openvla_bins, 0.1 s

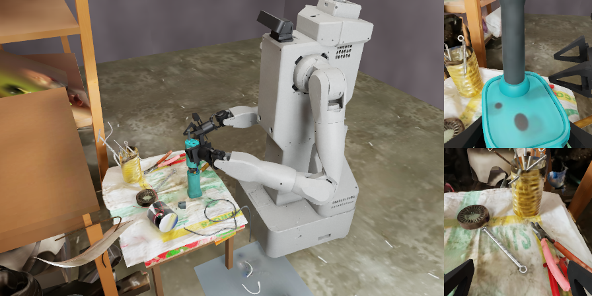R -177 -51 1836, -88 48 -5, -33 -52 79, 87. L -139 3 1645, -60 -22 77, 78 -34 52, 57. Camera 1197, 0 -83 -56

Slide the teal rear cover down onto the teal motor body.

128 128 128 128 128 128 245 128 132 131 128 128 128 46
